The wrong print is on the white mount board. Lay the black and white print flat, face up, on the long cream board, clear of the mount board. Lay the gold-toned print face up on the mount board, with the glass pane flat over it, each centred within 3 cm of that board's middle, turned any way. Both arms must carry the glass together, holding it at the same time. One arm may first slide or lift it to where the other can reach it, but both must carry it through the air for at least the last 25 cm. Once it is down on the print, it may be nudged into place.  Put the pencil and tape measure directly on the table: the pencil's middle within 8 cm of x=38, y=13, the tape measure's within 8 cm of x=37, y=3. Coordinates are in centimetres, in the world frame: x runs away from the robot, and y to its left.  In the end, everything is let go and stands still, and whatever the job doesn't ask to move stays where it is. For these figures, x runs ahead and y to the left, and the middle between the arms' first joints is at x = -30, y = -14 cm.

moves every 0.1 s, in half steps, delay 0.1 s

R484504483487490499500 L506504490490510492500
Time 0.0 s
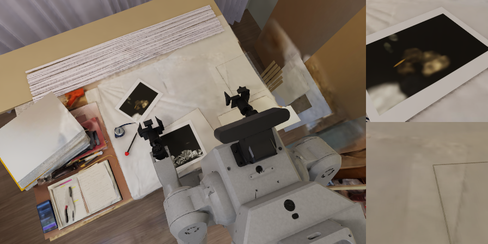C575 R572777375468536588594500534089e621764223 L453779330464540585592502538089e517764185

R470508468475482497500 L515502484482518484500
R460504460470476496492 L516498480477522480492
R461502464470476496492 L516494482478524482492
R462502466470476496491 L518498482477524480491
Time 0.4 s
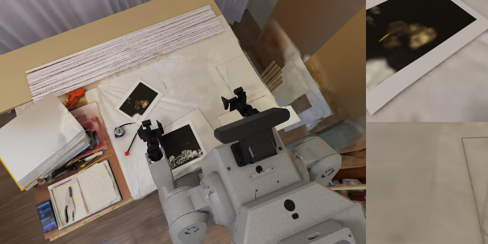C575 R566780368459552575589506545083e624764226 L456782326480555581596496527083e510764183

R462502466470478496500 L515496482480522482500
R459502464470478496493 L515494484480522482493
R459504464471476498500e696472651 L519498484477524480495e310454466
R462510459466472495493e732452696 L515496482478524482493e249418458
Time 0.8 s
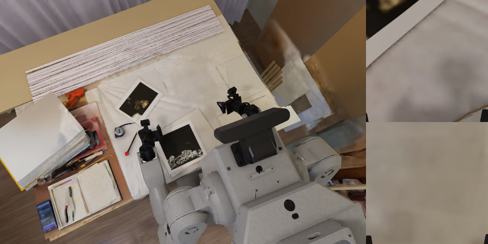C575 R558780361450565557583517554073e631765234 L459784321500569572598485514073e496762181

R457516446457466491500e737434734 L519504475471530480500e207386463
R448522432448460489493e725418765 L527510463463536473493e186358478
R445528418440456487500e715400794 L529514455456540469495e169334496
R446534403432454480492e692390810 L530518440447540465491e162308512
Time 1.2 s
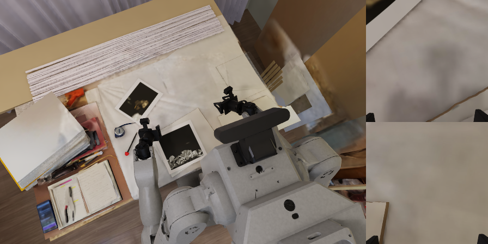C575 R550779357442568546576525560063e649763251 L461782321512572568598479506063e474756178

R448544387425452476494e665384818 L531522426440540462494e158282527
R453548373423454468489e631388805 L531524407434534461489e175274531
R464554365422458462493e598396785 L529528391430528460493e196268535
R480552373430464460500e575404752 L524528388428524463500e222272539
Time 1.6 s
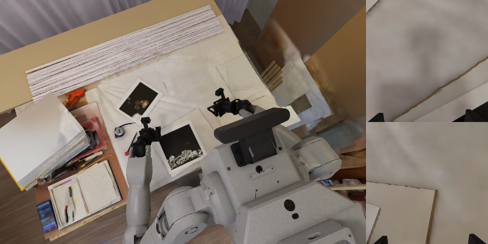C575 R540779349437573527568535565052e658759269 L465783319523575562596472499051e457748177

R488554372433468456491e544420716 L521530374427516465491e252280535
R491552369437472455491e517436687 L519530363423508468491e279286531
R489548369441476454495e495452663 L519530354424502470495e304294529
R485544370445480457493e486442675 L517532349422498472493e326302527
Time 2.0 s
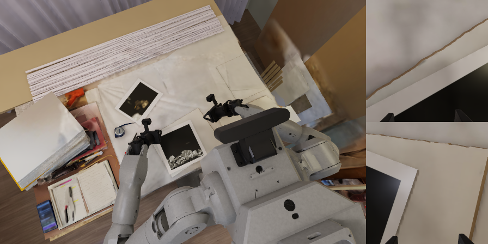C575 R534784335442582503564543564040e662754290 L468785313533580549593463498040e439736179

R480542375450482460493e476424698 L519534346424494474493e346310528
R480538384456486461500e468416704 L519536348427492477495e365322530
R485548395461488462500e463418691 L518542361436490481500e388344531
R488556402465490463500e458428669 L514544380448490487500e408370531
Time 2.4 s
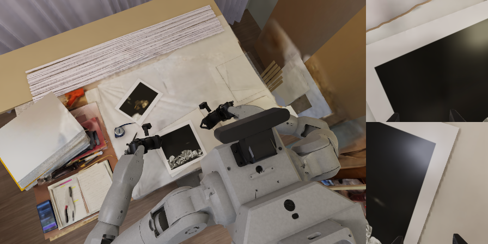C575 R528787323450585486563548561033e660750305 L470788302541585532589454508033e425720181

R493560411470492466500e455434649 L511544401459492491500e429394530
R499556431475494469500e460438634 L503534430470494496500e445420531
R503554448482498473500e464442617 L498526462484498500500e465450526
R505552468489500478500e471446599 L493514495
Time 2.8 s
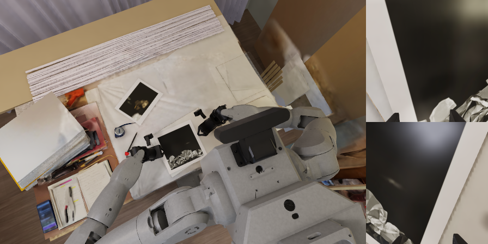C575 R526791312457587474564549559033e657746317 L473796286545588514585453522033e415706184

R504546483494500483500e476452583 L496510511
R503538495497502488500e480458568 L507512503
R499526506e485466551 L514514497e492494510
R495516515 L512512497e489488515
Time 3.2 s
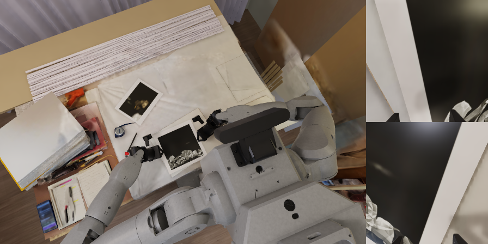C575 R526798306465589469568547557033e653740328 L472799286544589514586454522033e413704186

R493510514 L501506504
R495508505 L493500514505498503500
R498506502e498484517 L503502503
Re498484519 L508500498e497496505
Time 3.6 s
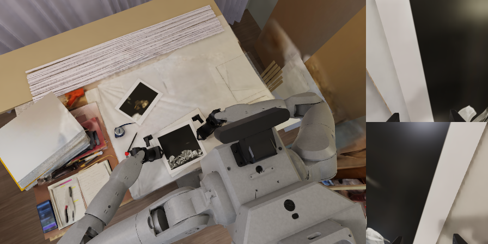C575 R526800308466589470569546557033e652738332 L471800286544589515586454522033e412703188

R500498510 L510500498e497496505
R494494518 L506498501
R496498511 L502494508
R498498509 L505496505
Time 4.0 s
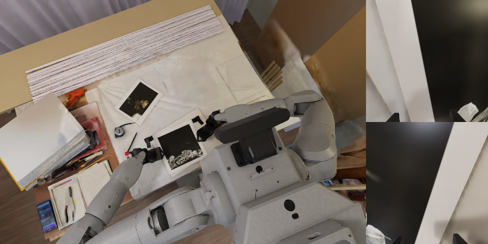C575 R526801307466589469568546557033e651736333 L472801285544589514586454522033e412703188

R498498511 L507496503
R498498511 L507496503
R498498511 L507498503
R498498511 L505498503
R498498511 L507498503
R497498507 L507498503
R499500504 L506498501
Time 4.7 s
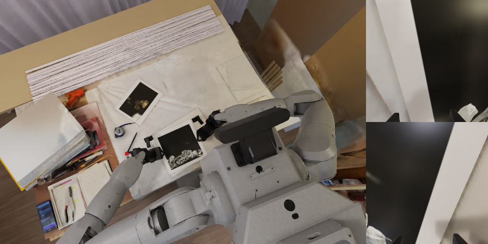C575 R526801307466589470569546557033e651736333 L472801285544589514586454522033e412703188

L506498501
L506498501
L507498503
L507498503
L506498501
L506498501
L506498501
L506498501
L506498501
L507498503
L507498503
L506498501
R500504500 L507502503
R498506500 L509506504
R500510498 L511506504
R500510498e495488515 L513508503e500508508
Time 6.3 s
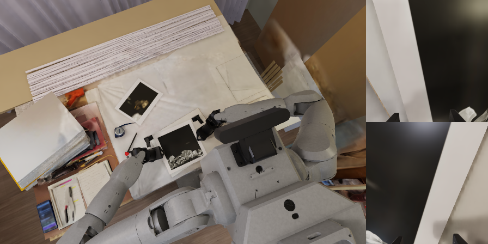C575 R526801308465589471569545557033e651736334 L472801286544588515586454522033e412703188

R501510496e494484520 L510510500e496502511
R502510500 L500506508
R499506504 L494502512
R502508500 L499506504
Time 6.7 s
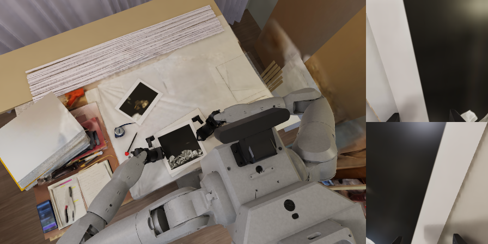C575 R526803309465589471569545556033e651735336 L474803286544588515586453522033e412704189

R503508497 L502506502
R503508495e498490511 L502506502e496496509
R500500500 L500500500
R500500500500500500500 L500500500
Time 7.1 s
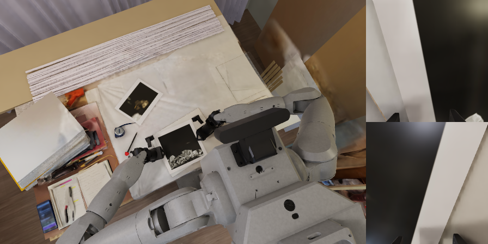C575 R526804309465589471569546556033e650734336 L473804286544588515586454521033e412704190

hold
R503504493
R503504493 L504500501
R503502495e502508491
R501502496
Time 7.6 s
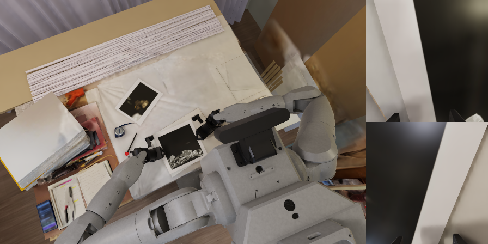C575 R525804310464589471569546556033e650733337 L473804286544588515586453521033e411703191

R501502496
hold
R498500498 L504502501
R495500497 L509502504
R493500495 L515502505
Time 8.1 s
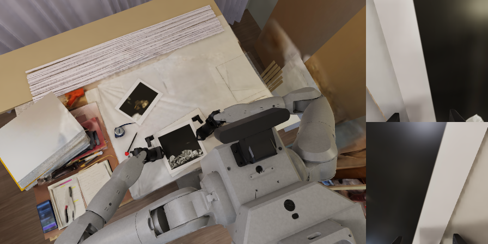C575 R525804309465589471569546556033e650734336 L473804286544589515586454521033e411704191

R490500494 L520502506
R488500492 L522502505
R486500491e486498511 L524502507e500508510
R490500492e489496513 L519502502e496502511
